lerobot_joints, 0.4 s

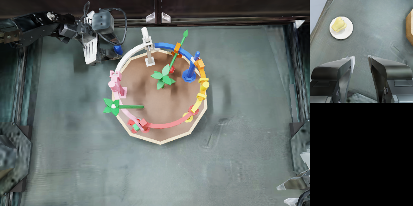R joints 14 -46 46 -175 -60 172, -75 -248 214, -19 46 -87, 93 38 0, 21. L joints 59 23 23 -66 36 106, 330 128 27, 3 -67 -74, 100 7 -2, 45. Camera 2 5 718, 22 1 -98, -1 -100 -1
{"right_j1.pos": 14.0, "right_j2.pos": -46.3, "right_j3.pos": 45.8, "right_j4.pos": -175.2, "right_j5.pos": -59.8, "right_j6.pos": 171.6, "right_grip.pos": 33, "left_j1.pos": 58.5, "left_j2.pos": 22.9, "left_j3.pos": 23.4, "left_j4.pos": -65.8, "left_j5.pos": 35.7, "left_j6.pos": 105.8, "left_grip.pos": 72}

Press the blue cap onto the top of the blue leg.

{"right_j1.pos": 14.0, "right_j2.pos": -45.7, "right_j3.pos": 45.5, "right_j4.pos": -175.1, "right_j5.pos": -59.9, "right_j6.pos": 171.8, "right_grip.pos": 34, "left_j1.pos": 58.5, "left_j2.pos": 22.9, "left_j3.pos": 23.4, "left_j4.pos": -65.8, "left_j5.pos": 35.6, "left_j6.pos": 105.8, "left_grip.pos": 1}
